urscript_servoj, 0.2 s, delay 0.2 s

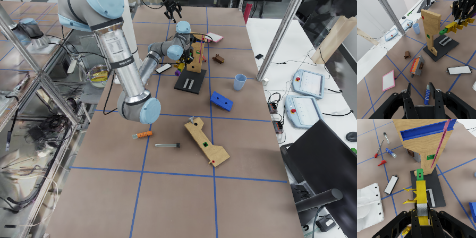R joints 34 -62 114 -85 118 3, 393 -111 204, 2 28 -96, 92 -38 -9, 27. L joints -17 -85 -148 -96 -73 -25, 330 281 303, 50 -14 -85, -70 -64 -31, 55. Camera 414 -1141 1008, -3 58 -82, 100 6 0
servoj([0.6018, -1.0755, 1.9811, -1.4839, 2.0564, 0.0515]) # right
rq_move(177) # right
servoj([-0.2977, -1.4811, -2.5910, -1.6736, -1.2735, -0.4420]) # left
rq_move(95) # left

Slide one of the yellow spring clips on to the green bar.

servoj([0.6797, -0.9927, 1.8573, -1.5020, 2.0831, -0.1420]) # right
rq_move(254) # right
servoj([-0.7162, -1.5020, -2.5039, -1.7843, -1.9921, -1.0298]) # left
